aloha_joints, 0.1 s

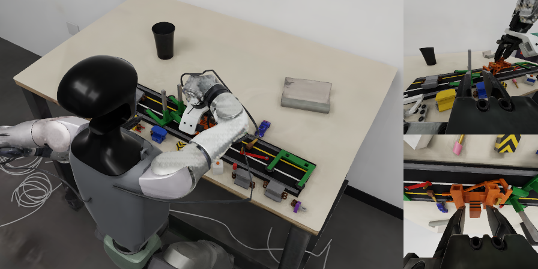R joints -95 -27 86 21 -21 -30 63, 346 -3 89, 35 2 -94, -9 100 -1, 37. L joints 33 66 -27 -32 -30 -36 24, 221 156 112, 96 -28 1, -28 -96 1, 21. Camera -354 -464 923, 56 39 -73, 57 -82 0
[0.574, 1.145, -0.463, -0.551, -0.527, -0.626, 0.417, 0.24, -1.652, -0.474, 1.504, 0.374, -0.363, -0.522, 1.105, 0.42]

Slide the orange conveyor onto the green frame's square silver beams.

[0.574, 1.145, -0.463, -0.551, -0.527, -0.626, 0.417, 0.24, -1.626, -0.460, 1.518, 0.391, -0.385, -0.514, 1.082, 0.41]
